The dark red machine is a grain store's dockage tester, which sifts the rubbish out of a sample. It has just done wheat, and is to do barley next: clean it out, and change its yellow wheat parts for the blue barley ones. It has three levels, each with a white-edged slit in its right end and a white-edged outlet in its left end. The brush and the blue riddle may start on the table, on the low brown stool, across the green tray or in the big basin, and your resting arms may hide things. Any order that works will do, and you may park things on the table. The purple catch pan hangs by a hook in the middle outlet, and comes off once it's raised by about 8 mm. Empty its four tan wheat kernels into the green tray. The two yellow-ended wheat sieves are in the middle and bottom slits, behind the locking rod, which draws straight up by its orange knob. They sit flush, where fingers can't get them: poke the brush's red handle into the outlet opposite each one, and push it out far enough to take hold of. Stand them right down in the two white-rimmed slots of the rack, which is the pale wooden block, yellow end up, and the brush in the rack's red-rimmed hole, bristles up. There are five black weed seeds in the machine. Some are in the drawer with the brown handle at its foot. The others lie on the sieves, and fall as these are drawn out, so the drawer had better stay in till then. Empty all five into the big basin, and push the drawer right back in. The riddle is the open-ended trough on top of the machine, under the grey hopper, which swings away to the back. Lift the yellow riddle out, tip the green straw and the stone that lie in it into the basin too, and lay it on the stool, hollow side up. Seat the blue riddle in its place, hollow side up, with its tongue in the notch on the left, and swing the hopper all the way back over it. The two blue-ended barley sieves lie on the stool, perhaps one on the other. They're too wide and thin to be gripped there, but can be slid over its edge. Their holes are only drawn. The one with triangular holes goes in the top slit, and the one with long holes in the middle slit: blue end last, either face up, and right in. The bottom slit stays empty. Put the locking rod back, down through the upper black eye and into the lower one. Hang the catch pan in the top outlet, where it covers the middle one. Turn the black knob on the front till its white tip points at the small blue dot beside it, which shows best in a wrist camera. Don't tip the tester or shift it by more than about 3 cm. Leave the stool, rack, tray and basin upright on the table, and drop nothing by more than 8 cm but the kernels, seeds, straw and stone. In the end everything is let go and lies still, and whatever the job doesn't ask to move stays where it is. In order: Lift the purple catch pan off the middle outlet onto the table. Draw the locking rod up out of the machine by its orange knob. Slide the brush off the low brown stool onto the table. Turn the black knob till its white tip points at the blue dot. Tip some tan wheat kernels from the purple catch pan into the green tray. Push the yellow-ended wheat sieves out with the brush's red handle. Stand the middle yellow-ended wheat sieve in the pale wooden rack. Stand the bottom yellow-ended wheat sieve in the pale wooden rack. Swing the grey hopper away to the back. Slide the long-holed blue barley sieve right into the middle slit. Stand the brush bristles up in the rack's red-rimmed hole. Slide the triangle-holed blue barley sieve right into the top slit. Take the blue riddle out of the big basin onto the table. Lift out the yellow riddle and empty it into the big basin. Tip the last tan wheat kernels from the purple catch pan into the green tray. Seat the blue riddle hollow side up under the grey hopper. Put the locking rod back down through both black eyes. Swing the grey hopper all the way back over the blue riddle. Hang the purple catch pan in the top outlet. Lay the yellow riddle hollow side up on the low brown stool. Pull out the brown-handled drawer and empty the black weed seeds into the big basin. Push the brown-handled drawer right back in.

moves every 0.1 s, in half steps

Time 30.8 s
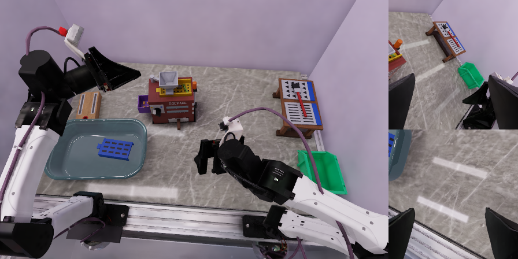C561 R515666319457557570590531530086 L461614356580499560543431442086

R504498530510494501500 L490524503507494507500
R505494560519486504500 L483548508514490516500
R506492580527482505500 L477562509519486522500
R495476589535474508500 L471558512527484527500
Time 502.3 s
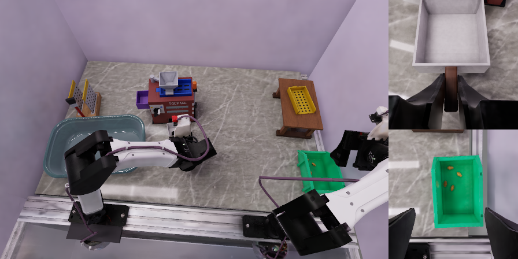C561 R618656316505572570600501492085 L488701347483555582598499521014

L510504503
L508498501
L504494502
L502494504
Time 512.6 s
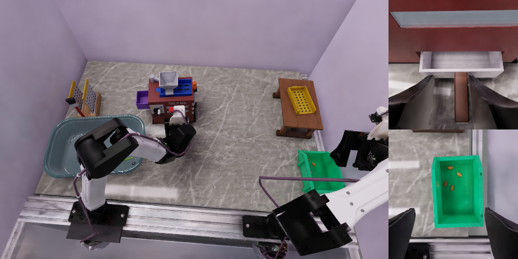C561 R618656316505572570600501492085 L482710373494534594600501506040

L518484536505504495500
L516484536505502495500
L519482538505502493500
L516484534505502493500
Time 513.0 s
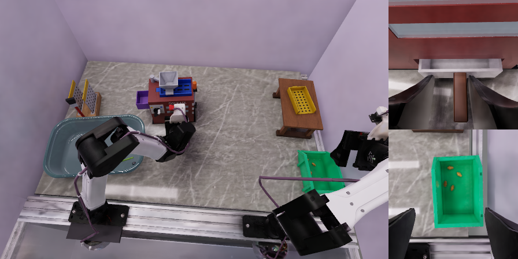C561 R618656316505572570600501492085 L482710375494534594600501506040

L516484530505502493500
L517486524505502495500
L517486524505502495500
L517486524505502495500
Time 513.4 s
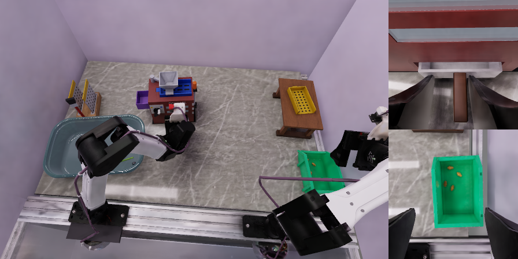C561 R618656316505572570600501492085 L482710376494534594600501506040

L517484522505502495500
L515486520505502493500
L510488513503502496500
L505494505
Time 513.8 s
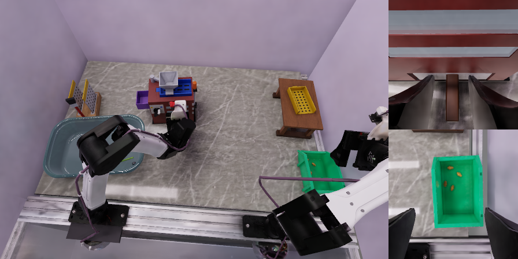C561 R618656316505572570600501492085 L484708379495533594600499505040

hold
hold
hold
L505482473500500500540
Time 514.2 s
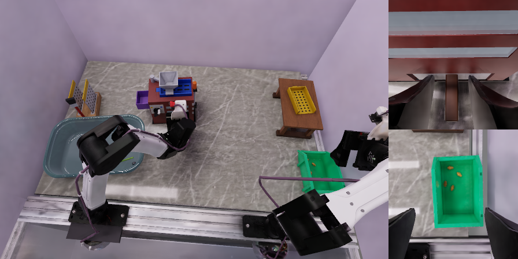C561 R618656316505572570600501492085 L484708379496533594600499505045

L508464447500500498540
L507446423500500500536
L498426403500498500508
L469406397494496501505
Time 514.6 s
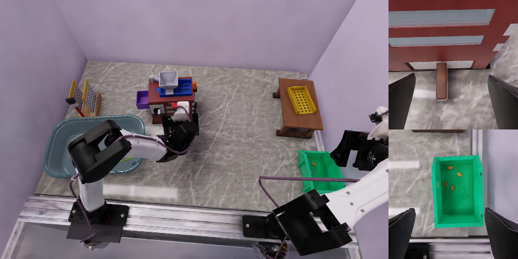C561 R618656316505572570600501492085 L489700371500532595600496501086

L436402401488492503500
L404402405481490508500
L390406406477490511500
L376422410474492515500
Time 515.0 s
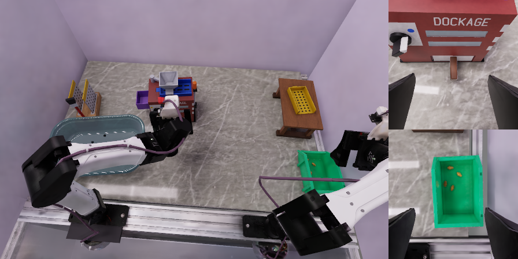C561 R618656316505572570600501492085 L481679361500535594600491503086

L369430417470494518500
L366430427469496514500
L361430434467496512500
L354436441467496512500
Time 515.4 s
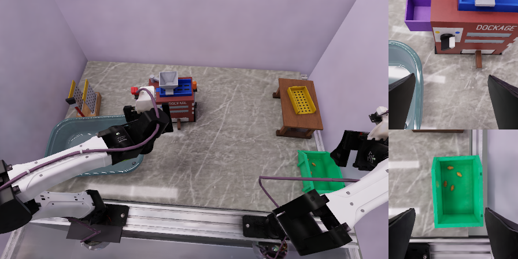C561 R618656316505572570600501492085 L464663353498542591599492506086

L354444441465498512500
L356452441463502512500
L358454441463506514500
L362454438463508514500
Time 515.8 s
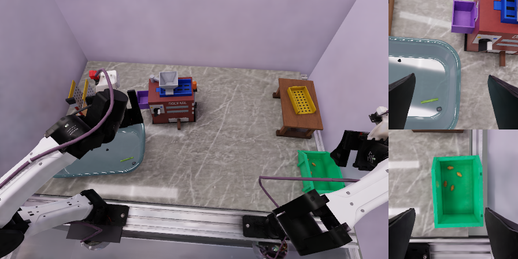C561 R618656316505572570600501492085 L442650350493551586599492513086

L368454437463512512500
L376454436463514510500
L381454436461516509500
L392456436460520505500
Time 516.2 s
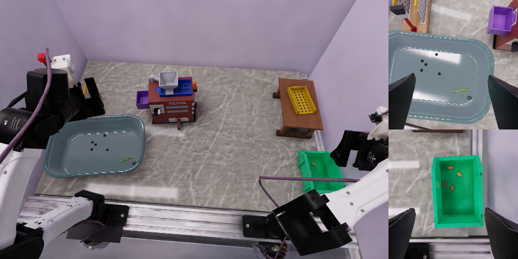C561 R618656316505572570600501492085 L418636346487558581598495519086

L400458440460524503500
L448490452464526500500
L495514460471528497500
L534532466477530495500
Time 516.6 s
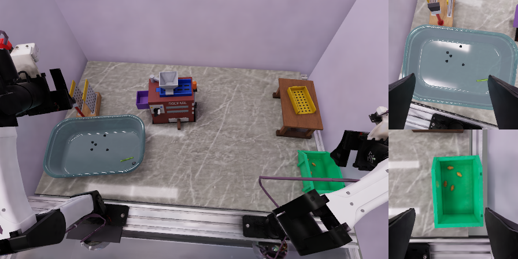C561 R618656316505572570600501492085 L404630342487566574598499518086

L535526470483522496500
L525518477490514497500
L520514481492510497500
L516512484494506497500
